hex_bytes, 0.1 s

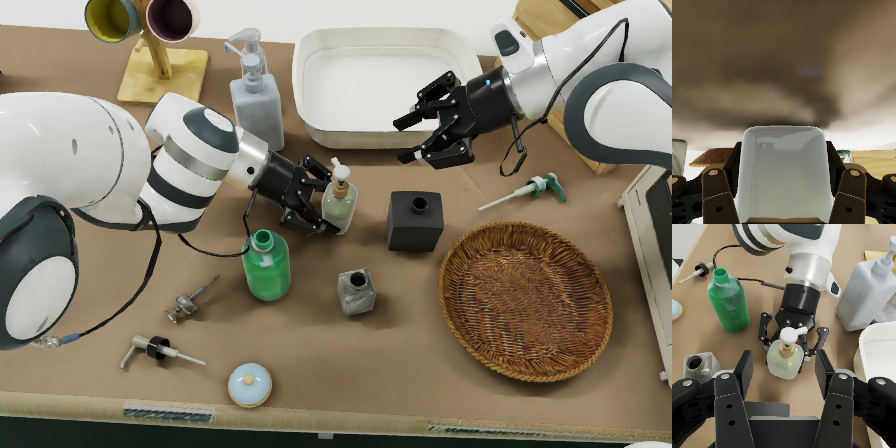R 118 617 512, -77 63 1, -4 -5 100, 55. L 36 831 520, 83 53 -19, 22 -1 98, 63. Camera 851, 3 86 52, 100 -4 0

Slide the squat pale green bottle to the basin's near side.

8008008008008008005FB80C83B7ED7B57FA7D1BBE
